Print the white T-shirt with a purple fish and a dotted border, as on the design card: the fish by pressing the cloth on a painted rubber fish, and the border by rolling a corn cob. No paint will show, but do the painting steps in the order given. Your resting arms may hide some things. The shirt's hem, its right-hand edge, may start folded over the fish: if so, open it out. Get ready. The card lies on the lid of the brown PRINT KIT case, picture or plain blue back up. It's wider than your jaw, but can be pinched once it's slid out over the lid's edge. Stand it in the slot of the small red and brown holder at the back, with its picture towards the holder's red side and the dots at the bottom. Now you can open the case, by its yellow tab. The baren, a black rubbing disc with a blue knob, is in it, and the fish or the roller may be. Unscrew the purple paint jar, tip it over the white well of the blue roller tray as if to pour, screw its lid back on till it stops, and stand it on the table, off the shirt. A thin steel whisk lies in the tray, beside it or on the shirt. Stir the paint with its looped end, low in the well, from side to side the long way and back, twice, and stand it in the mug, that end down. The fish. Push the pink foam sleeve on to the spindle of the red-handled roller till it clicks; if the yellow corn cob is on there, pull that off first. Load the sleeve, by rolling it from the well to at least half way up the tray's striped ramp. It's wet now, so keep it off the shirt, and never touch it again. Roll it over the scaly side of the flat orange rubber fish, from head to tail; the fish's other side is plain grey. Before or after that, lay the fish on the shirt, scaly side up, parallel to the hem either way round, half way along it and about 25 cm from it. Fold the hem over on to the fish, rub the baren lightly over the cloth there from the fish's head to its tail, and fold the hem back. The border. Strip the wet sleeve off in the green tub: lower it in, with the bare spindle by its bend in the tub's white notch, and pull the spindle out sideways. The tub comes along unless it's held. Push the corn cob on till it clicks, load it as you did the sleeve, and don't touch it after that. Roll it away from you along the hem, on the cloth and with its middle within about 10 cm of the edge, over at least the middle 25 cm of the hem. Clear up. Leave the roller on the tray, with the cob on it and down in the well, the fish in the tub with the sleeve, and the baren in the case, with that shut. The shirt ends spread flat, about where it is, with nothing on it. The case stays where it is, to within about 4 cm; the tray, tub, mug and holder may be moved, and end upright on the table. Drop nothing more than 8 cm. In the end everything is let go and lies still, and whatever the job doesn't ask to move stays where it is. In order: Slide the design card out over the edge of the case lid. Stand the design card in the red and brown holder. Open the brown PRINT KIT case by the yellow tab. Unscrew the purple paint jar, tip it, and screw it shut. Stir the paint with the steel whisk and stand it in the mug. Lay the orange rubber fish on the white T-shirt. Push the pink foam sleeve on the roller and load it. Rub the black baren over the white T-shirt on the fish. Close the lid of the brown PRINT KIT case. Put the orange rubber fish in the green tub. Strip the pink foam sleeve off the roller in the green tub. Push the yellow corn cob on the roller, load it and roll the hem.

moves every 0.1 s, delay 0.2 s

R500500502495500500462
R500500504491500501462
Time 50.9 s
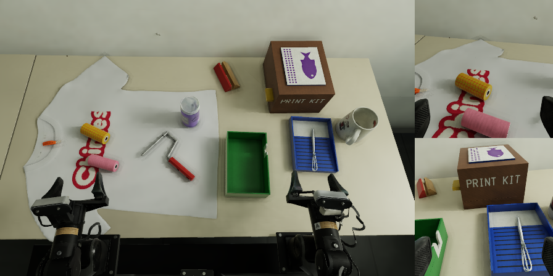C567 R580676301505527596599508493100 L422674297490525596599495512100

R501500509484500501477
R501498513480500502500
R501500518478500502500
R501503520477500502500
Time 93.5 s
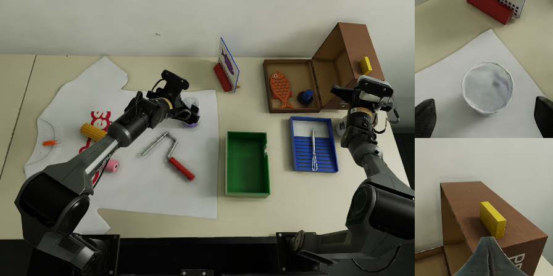C567 R621657369536516592593502463000 L490678356532577554586500448089

hold
hold
L504511506
L507519511
L507519511
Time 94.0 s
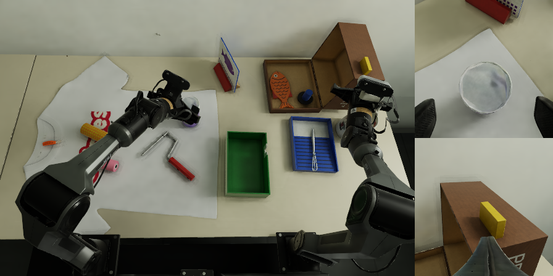C567 R621657369536516592593502463000 L490679356532578554586500448089

L507516512
L507512511
L506510511
L505507509
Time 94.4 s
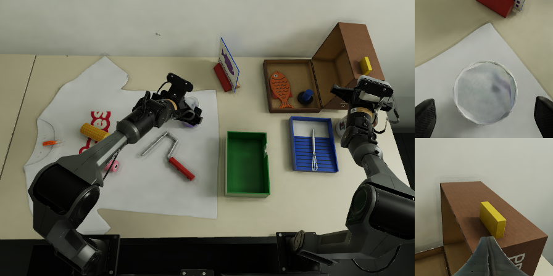C567 R621657369536516592593502463000 L492686359532579552586500448089

L504505508
L504504507
L504504507
L504504507
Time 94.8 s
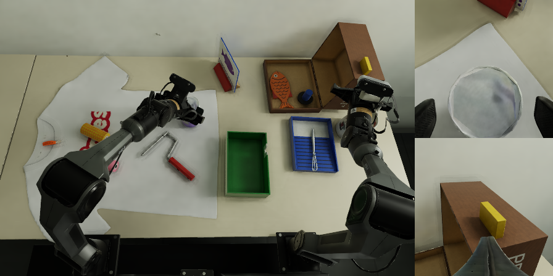C567 R621657369536516592593502463000 L494689360532579553586500448089

L504504507
L503502506
L502500504
L501498503
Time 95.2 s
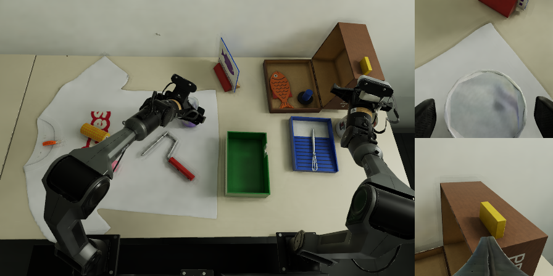C567 R621657369536516592593502463000 L494692362532579552586500448089

L501497503
L501498503
L501498503
L501498502
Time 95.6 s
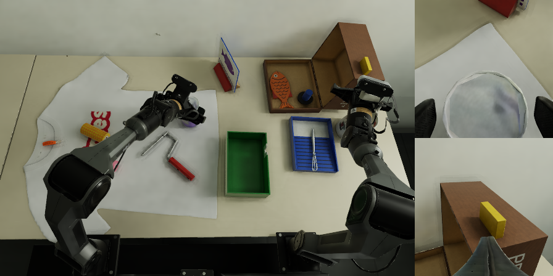C567 R621657369536516592593502463000 L495692362532578553586500448089

L500498501
hold
L500500500500500500460
L500500500500500500460
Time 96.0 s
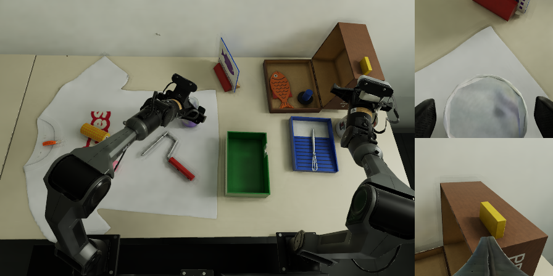C567 R621657369536516592593502463000 L495691363532578554586500448089

L500500500500500500473
L500500500500500500485
L500500500500500500485
L500500500500500500485
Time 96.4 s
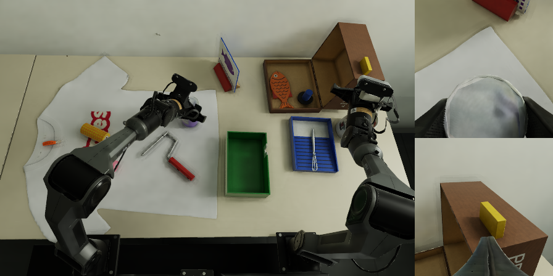C567 R621657369536516592593502463000 L495691363532578554586500448063

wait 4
R486503497500496499540 L499488499
R473506495500492499540 L498475498
R462508493501488498540 L495471496500503499490
R456507493501486497540 L493466495502505498490
R455507493501485497540 L494461497505507497490
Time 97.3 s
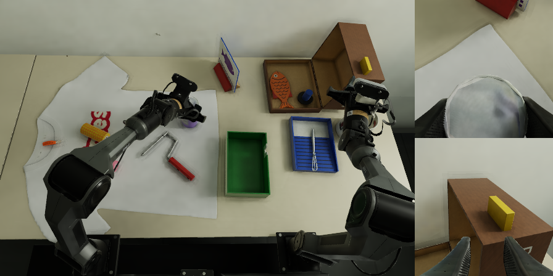C567 R615659367530516594595502469045 L494691361532580550585500447063

R454507492501485497528 L492463498507509495490
R454507492502484497512 L491469497507511494490
R454507492502484497500 L491474496507513494490
R469504495502489498500 L494478498506509495490
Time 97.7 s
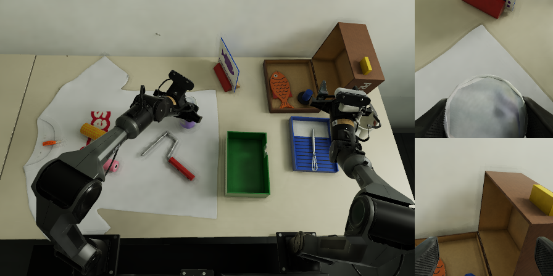C567 R600662364515515598599500485089 L492684358539579548579498439063

R468504495501489498500 L494478497507509495490
R464505494501488498500 L492478495507510495490
R458507492501486498500 L490478493507513495490
R469505494501490498500 L493479496506509495490
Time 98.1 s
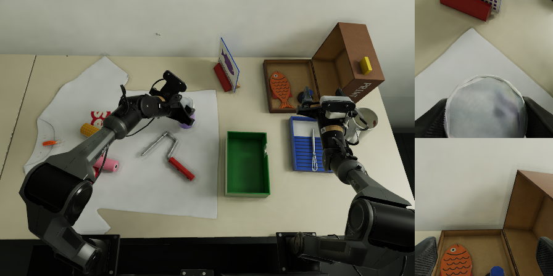C567 R589664362503514599600498497089 L490683356548575545571497430063

R468505494501490498500 L493479495506509495490
R464506493501488498500 L491479494505510495490
R458508491501486498500 L490479490506513494490
R454509490501485497500 L489480489506514494490
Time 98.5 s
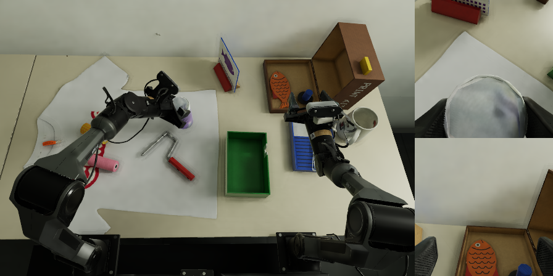C567 R578666359491513599600497509089 L487681354556572541562497422063

R454510490501485497500 L490480489506514493490
R454512491501485497500 L491479488506515493490
R469510494500489497500 L495481491505510495490
R469511494500489497500 L497481490504510495490
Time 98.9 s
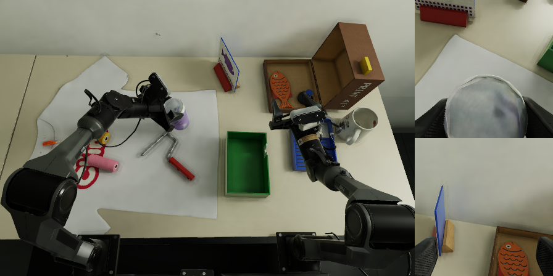C567 R562668355474511596596495527089 L482679352565567535549499413063

R465512493500488497500 L496481490504510494490
R457515491500486497500 L496481487504512494490
R469512493500489497500 L497482491503509494490
R469512493500489497500 L500484494502505495490
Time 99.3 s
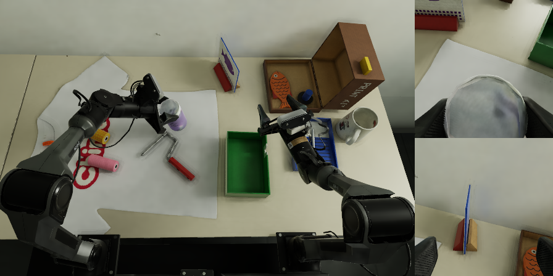C567 R552670353464511593593493537089 L480678350569565531541500409063

R465512492500488497500 L503485495501503496490
R457514490499486497500 L504486496501501496490
R469511493500489498500 L504486497501501496490
R469510494500489498500 L504486497501501496490
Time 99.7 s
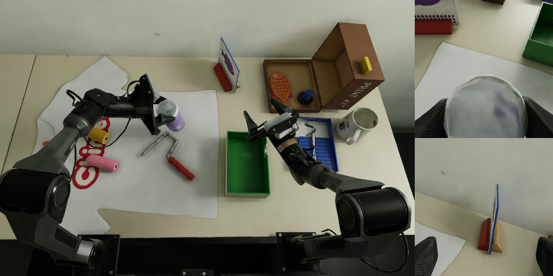C567 R540673350452513587586491550089 L479677349571564529538500407063

R465509494501488498500 L503488497501501497490
R456510493501486497500 L502490498
R468507495502490498500 L501494500
R468507495502489498500 L500497501
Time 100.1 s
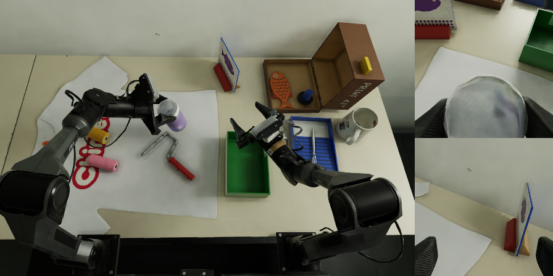C567 R529676347442514580579490560089 L480674348573562529537500407063

R464507494502488498500
R457509493501486497500
R468507495501489498500
R469508495501489498500
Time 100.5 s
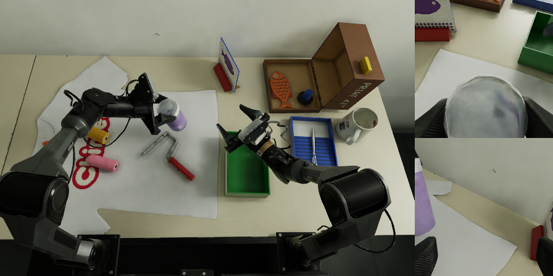C567 R519678345434514573573488568089 L480674348573562529537500407063

R466510494501489497500
R463510493501488497500
R468509493501489498500
R474510495500491498500
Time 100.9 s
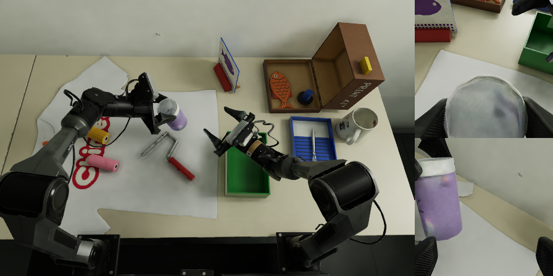C567 R508680342425514564563486577089 L480674348573562529537500407063

R478510496500492498500
R480508497500493498500
R483507497500494498500
R486507498500495498500
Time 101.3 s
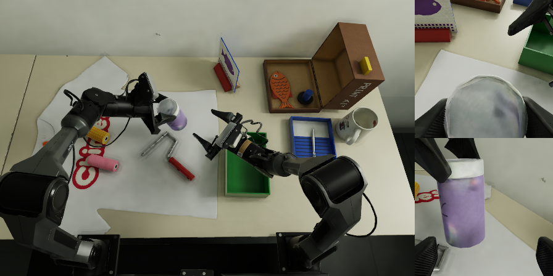C567 R502682341420515559557485581089 L480674348573562529537500407063

R488508499500496498500
R488508499499496498500
R488507499499496498500
R489507498499496498500
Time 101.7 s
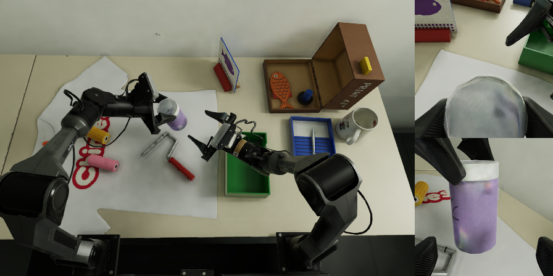C567 R498682340418515556554484583089 L480674348573562529537500407063

R492506499499497499500
R495506500
R496505501
R497505501
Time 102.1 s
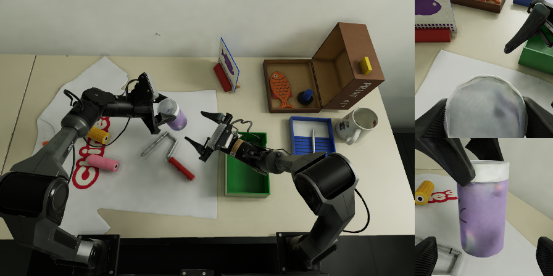C567 R496683339417515553551484584089 L480674348573562529537500407063

R497504501
R498504500
R499503500
hold
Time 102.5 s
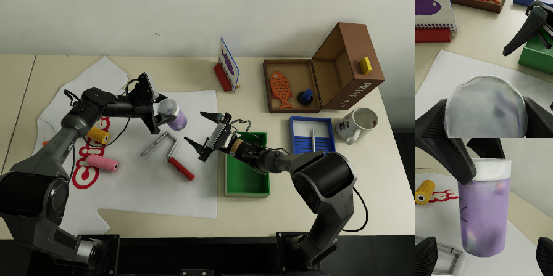C567 R495684340417516553551484585089 L480674348573562529537500407063

hold
hold
hold
R490503506
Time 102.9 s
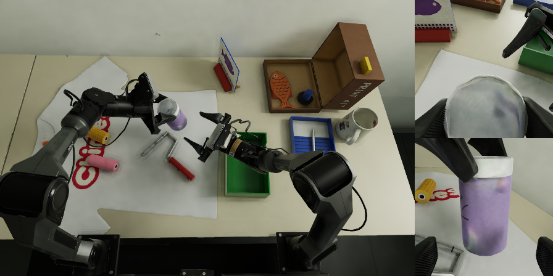C567 R495684340416516552550484585089 L480674348573562529537500407063

R480506512
R474507515
R476507517
R485504513
R488503512
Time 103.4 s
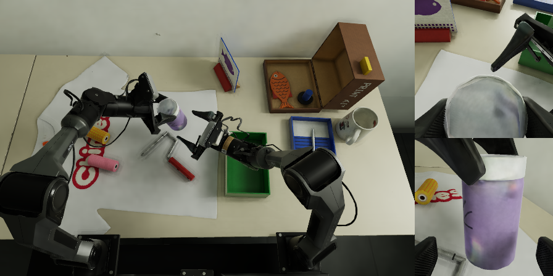C567 R487687343415517551548483586089 L480674348573562529537500407063

R489502512
R489502511
R493501509
R495500507
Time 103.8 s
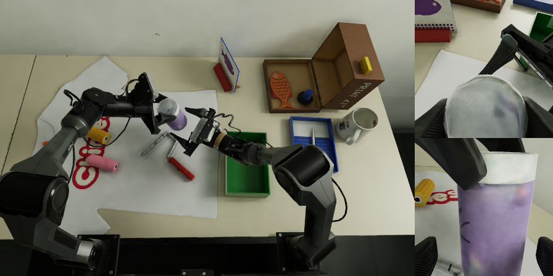C567 R482688346416517551548483586089 L480674348573562529537500407063

R495500507
R494500507
R494500508
R494500508
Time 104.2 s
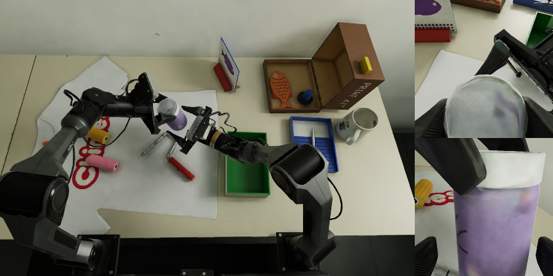C567 R480688347416517551548483586089 L480674348573562529537500407063

R495500507
R497500505
R499499504
R501499503
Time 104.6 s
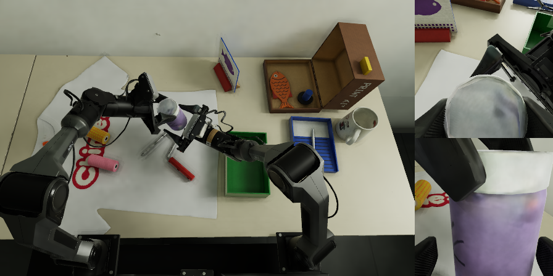C567 R478689349416517551548483586089 L480674348573562529537500407063

R502498503
R502498503
R502498503
R501499502
R501499502
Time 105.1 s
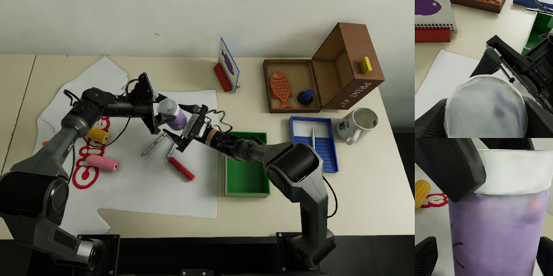C567 R478689349416517551549484586089 L480674348573562529537500407063

hold
hold
hold
R500499500500500500460
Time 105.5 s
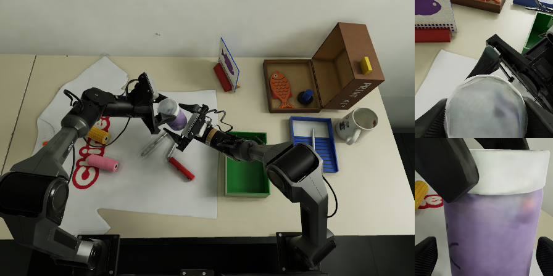C567 R478689350416517552550484585089 L480674348573562529537500407063

R500499500500500500460
R500499500500500500472
R499499499500500500485
R500500499500500500485
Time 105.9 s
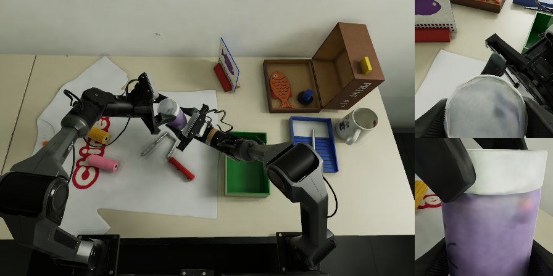C567 R478689350416517552550484585062 L480674348573562529537500407063

R499500499500500500485
R499499499
R500500499
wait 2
L500500500499496500490
L500500500498492499490
L498501501496485499490
L499501501494480498490
L499501502493476498490
